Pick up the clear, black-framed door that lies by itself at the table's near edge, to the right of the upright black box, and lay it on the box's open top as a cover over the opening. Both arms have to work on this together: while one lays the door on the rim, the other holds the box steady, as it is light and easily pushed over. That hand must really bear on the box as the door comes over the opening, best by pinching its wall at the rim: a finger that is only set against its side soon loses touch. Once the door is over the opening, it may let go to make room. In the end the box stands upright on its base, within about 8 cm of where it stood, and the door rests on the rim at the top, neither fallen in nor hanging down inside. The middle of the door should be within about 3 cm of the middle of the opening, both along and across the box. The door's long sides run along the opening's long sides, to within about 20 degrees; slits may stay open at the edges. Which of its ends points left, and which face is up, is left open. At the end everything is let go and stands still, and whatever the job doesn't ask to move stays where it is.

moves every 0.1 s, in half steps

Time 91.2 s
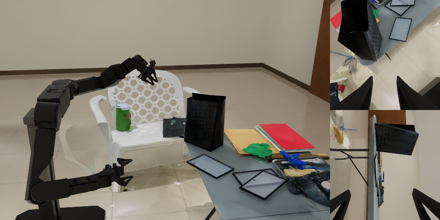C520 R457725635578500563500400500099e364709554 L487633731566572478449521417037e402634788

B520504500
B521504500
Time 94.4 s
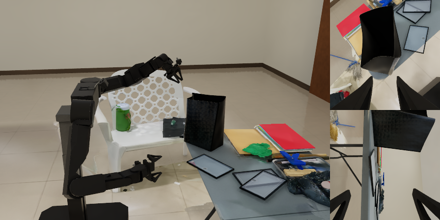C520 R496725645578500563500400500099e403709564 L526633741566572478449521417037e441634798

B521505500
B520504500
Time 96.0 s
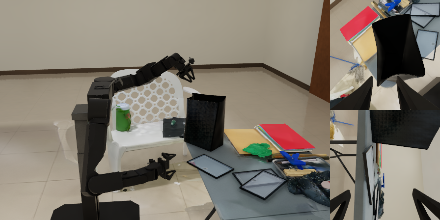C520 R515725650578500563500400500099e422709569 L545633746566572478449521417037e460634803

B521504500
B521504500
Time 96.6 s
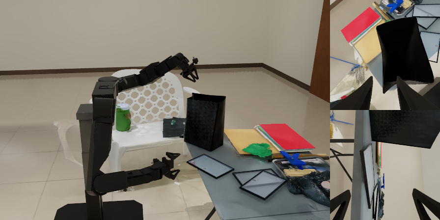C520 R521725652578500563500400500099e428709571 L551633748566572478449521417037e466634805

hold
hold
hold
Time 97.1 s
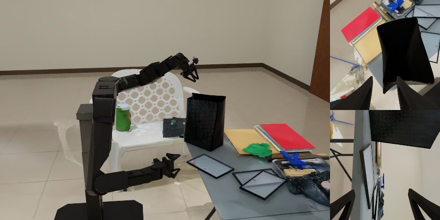C520 R521725652578500563500400500085e428709571 L551633748566572478449521416037e466634805

R524528537500502500460 L503544510505498511500e489484505
R531544551502504502476 L504562519509496515500e489480505
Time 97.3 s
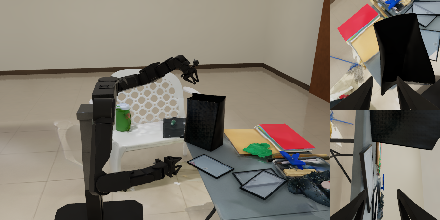C520 R524727656578500563499400501045e431712575 L551639747562576479448520417037e466633805

R522538540502504504492 L504544524509494511500
R526538537 L508534523505494507500
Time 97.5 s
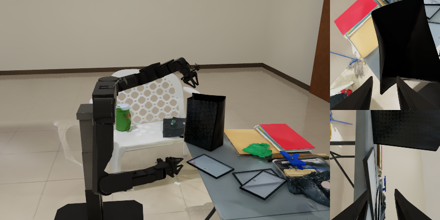C520 R526729660578499562500400499040e432715579 L551643748559578482448520417037e465632805

R532542541498502500500 L510544521505494509500
R537542548 L510554523505494511500e496486502
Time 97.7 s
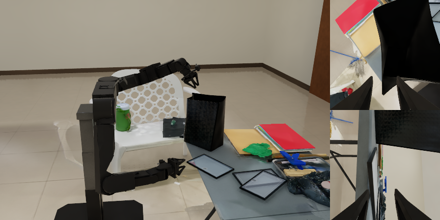C520 R530733664579499562499400500040e436717583 L552646750559579483448521417037e465631805

R531536547502504504500 L512554519505496509500e498482500
R529530535 L512546521505496509500
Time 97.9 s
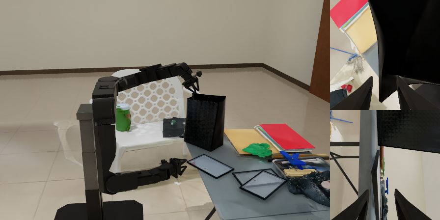C520 R533736668579499561499400500040e438720588 L553653751555582485448520417037e465630805

R527522531 L515520516502494502500
R522518524 L513516511
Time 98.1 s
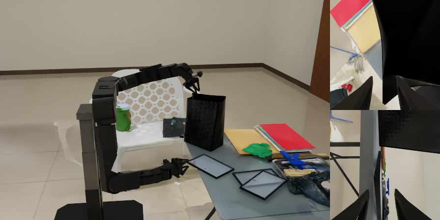C520 R535737670580500561500400500040e440720590 L554654752555582486449520417037e466630805

R518516520 L512520505e502488496
R514512518 L512524505e502484496
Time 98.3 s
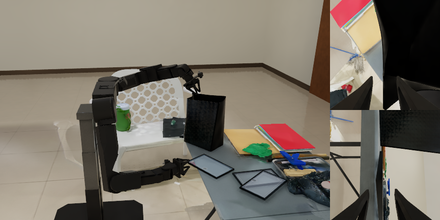C520 R537738671580500560500400500040e442721592 L555656752555582487449521417037e466630805

R512508517 L507516507
R512506517 L510506505
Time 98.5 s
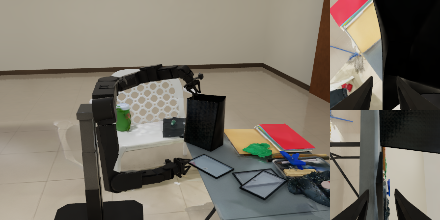C520 R538738672580500560500400500040e443721593 L555658752555582487449521416037e466629804

R513508515 L510506505
R511508515 L510510505
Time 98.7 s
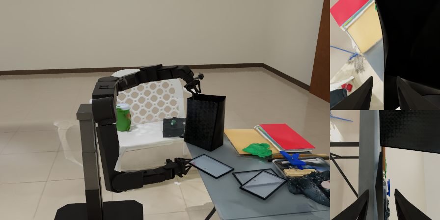C520 R539738673580500560500400500040e444721594 L556658752556582487450521416037e466629804

R511508515 L510514501
R507508513 L508514499e507488495
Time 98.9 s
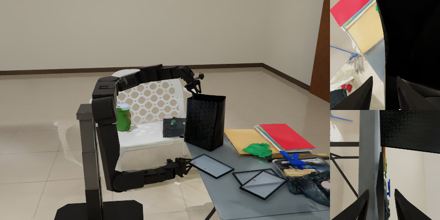C520 R540738673580500560500400500040e445722595 L556658753556582487450521416037e466629804

R503506510 L506512499e505488494
R499506508 L502504502
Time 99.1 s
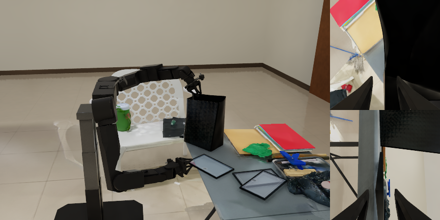C520 R541738674580500560500400500040e445722595 L557659752556582487450521416037e466627804

R499508508 L502504502
R499504508
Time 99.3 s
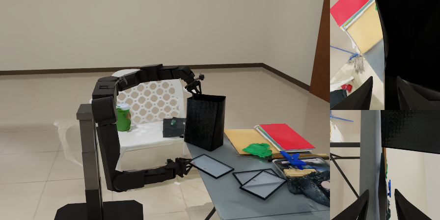C520 R540739674580500560500400500040e445722596 L557659752556582487450521416037e466627804

R500500504
hold
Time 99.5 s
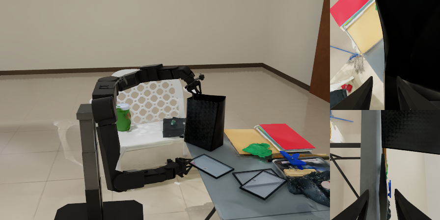C520 R540739675580500560500400500040e445722596 L557659752556582487450521416037e466627804

hold
hold
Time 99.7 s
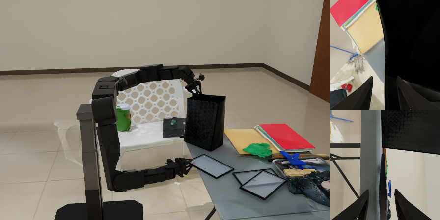C520 R540739675580500560500400500040e446722596 L557659752556582487450521416037e466627804

hold
hold
R500498500500500500460 L500500498500500502462
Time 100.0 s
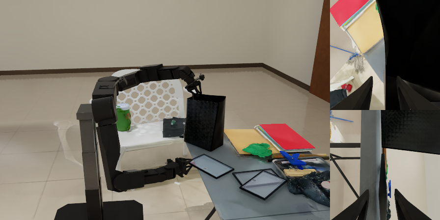C520 R540739675580500560500400500033e446722596 L557659753555582488450521416030e467627804

R500498500500500500460 L500500500500500502462
R500498500500500500475 L500498498500502500477
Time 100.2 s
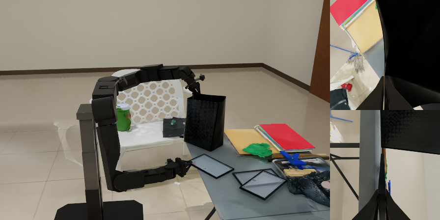C520 R540739675580500560500400500010e446722596 L557660752555583488450521416002e467627803

R500502500500500500491
R500500500500500500491
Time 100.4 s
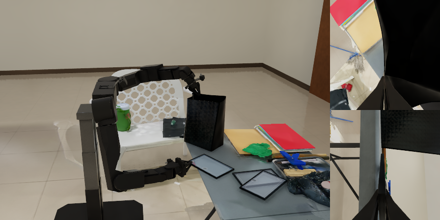C520 R541739675580500560500400500010e446722596 L557660752555583488450521416001e467627803

R500500500500500500491
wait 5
R500488496
R499476494
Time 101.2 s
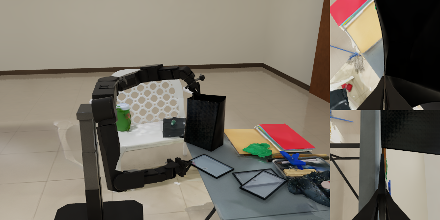C520 R540738675580501561501400500010e446722596 L557660752555583488450521416001e467627803

R497446488
R498420480500496498491
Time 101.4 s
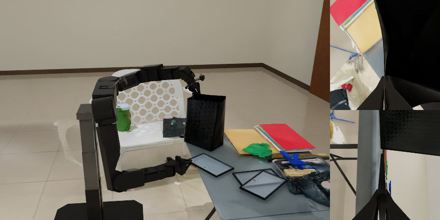C520 R540735675579503561503400501010e446721594 L557660752555583488450521416001e467627803

R496390479503490494491
R500370480503488492491
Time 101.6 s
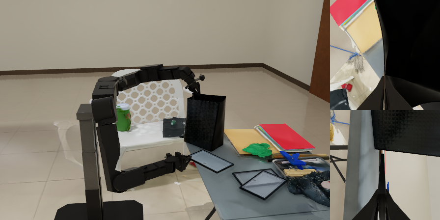C520 R539727673577504564504400502010e447718589 L557660752555583488450521416001e467627803

R499358486503484492491
R497356490505480490491
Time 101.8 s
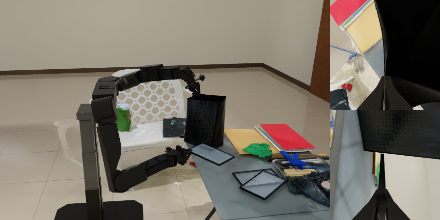C520 R539715673573503568504400501010e450714585 L557660752555583488449521416001e467627803

R497358492503478490491
R497366490501480494491
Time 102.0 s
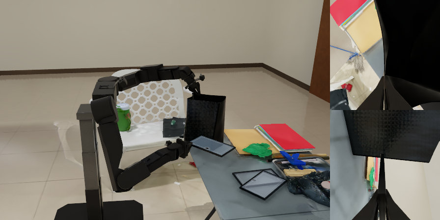C520 R539704672567503574504400501010e454710581 L557660752555583487449521416001e467627803

R497364490503480492491
R495364491503478490491
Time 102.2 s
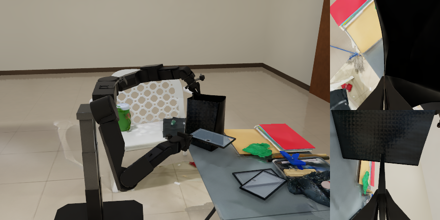C520 R539692672561502579503400500010e459705578 L557660752555583487449521416001e467627803

R495370491501480492491
R497370488501482494491
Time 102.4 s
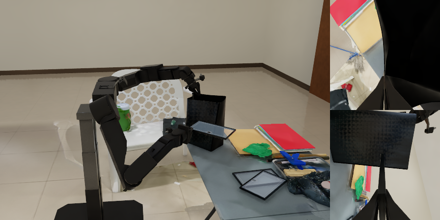C520 R539680672555502583503400500010e464700576 L557660752555583487449521416001e467627803

R495370491501480494491
R497372494501482492491
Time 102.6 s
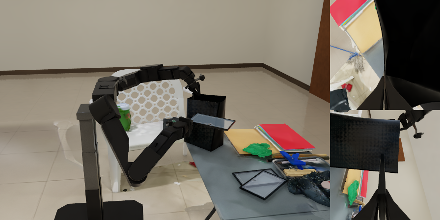C520 R538669672549501587503400500010e470695574 L557660752555583487449521416001e467627803

R496378504501484492491
R495386514501484494491
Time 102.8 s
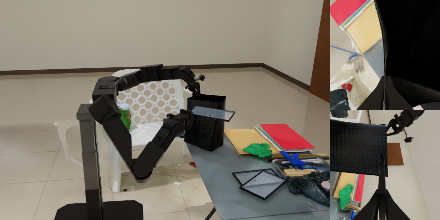C520 R538658673544501590502400500010e476689575 L557660752555583487449521416001e467627803

R492408537501486494491
R498428556503488494491
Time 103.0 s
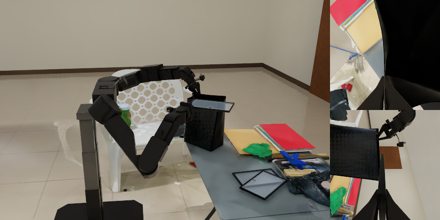C520 R538649676540500592499400501010e482685577 L557660752555583487449521416001e467627803

R496466576504488498491
R502494579502492502491
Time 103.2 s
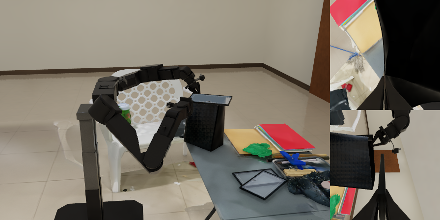C520 R537646684536499593498400499010e487685583 L557660752555583487449521416001e467627803

R503506567500494502491
R505504565500494500491
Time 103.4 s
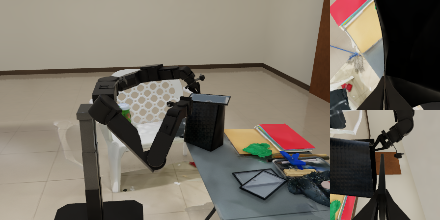C520 R537647691534500594499400500010e491685588 L557660752555583488449521416001e467627803

R507506567500496500491
R507510571500494500491
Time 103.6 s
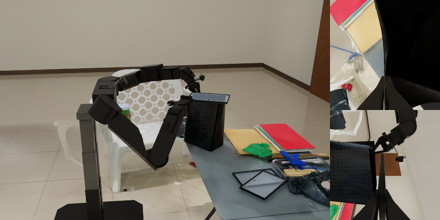C520 R538648698533499594498400500010e493685593 L557660752555583488449521416001e467627803

R503510567
R506510555
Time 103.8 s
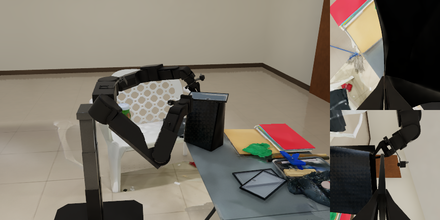C520 R538649704531499595498400500010e496686598 L557660752555583488449521416001e467627803

R505508545502498500491
R505506535
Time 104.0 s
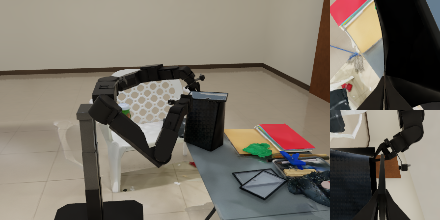C520 R538650709531499595498400499010e497686601 L557660752555583488449521416001e467627803

R505508527
R504506522
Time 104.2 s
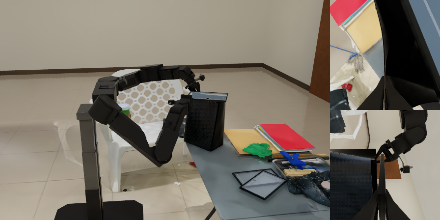C520 R538651711530499595498400499010e497687603 L557660752555583488449521416001e467627803

R504504519
R505504515500498500491
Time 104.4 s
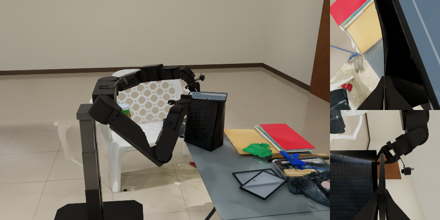C520 R538651713530499595498400499010e498687605 L557660752555583488449521416001e467627803

R505502515
R505500511
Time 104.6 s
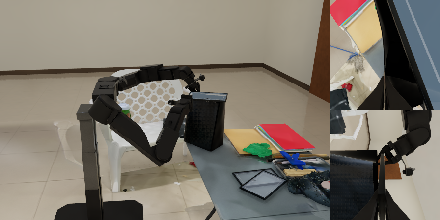C520 R538652714530499596498400500010e498687605 L557660752555583488449521416001e467627803

R503500512
R503502512
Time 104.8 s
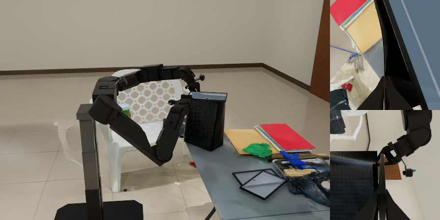C520 R538652715529499596498400500010e498687606 L557660752555583488449521416001e467627803

R503502510
R502500504
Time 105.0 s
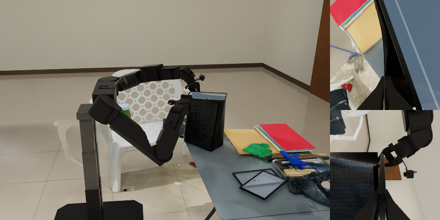C520 R538652716529499596498400500010e499687607 L557660752555583488449521416001e467627803

hold
R504498498
R504498498
R504498498
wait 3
L500500500500498500514
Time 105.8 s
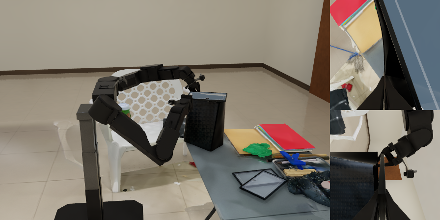C520 R538652716529499596498400500010e499687607 L557660752555583488450521416002e467627803

L500500500500500500513
L500500498500500500510
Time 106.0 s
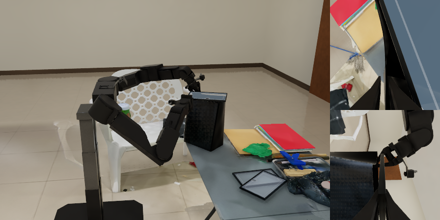C520 R538652716529499596498400500010e499687607 L557659752555583488450521416012e467627803

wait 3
L496496502
L492490501
